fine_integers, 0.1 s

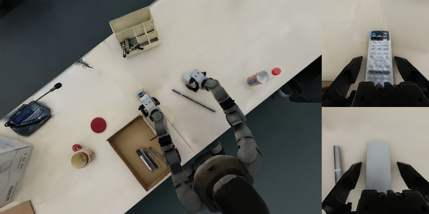R 399 -231 15, 62 15 -77, 24 -97 0, 81. L 453 41 13, 71 -1 -71, -4 -100 -3, 74. Camera 345 27 901, 4 -3 -100, -62 -79 0
39927,-23069,1472,-28609,-3505,-10243,8143,45257,4137,1256,-28931,671,-11979,7402

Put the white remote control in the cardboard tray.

39926,-23078,1467,-28611,-3480,-10248,8211,45257,4137,1257,-28950,716,-11963,3398
